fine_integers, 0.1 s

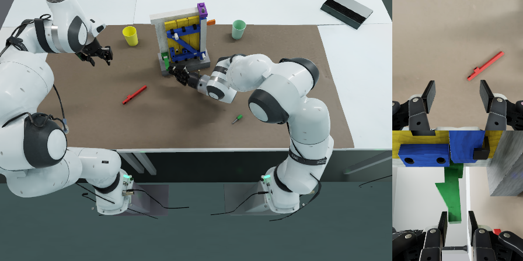R 511 125 104, 47 88 -1, -1 -1 -100, 28. L 452 419 229, 9 1 -100, 5 -100 -1, 64. Camera -226 3 1034, 40 0 -92, -1 -100 0
51081,12474,10407,-15442,3938,-3825,2837,45170,41869,22873,-31248,-769,-1460,6432

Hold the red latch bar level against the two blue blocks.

49301,9616,10892,-15342,3862,-3776,2873,45596,39238,20091,-31117,1639,-363,5740
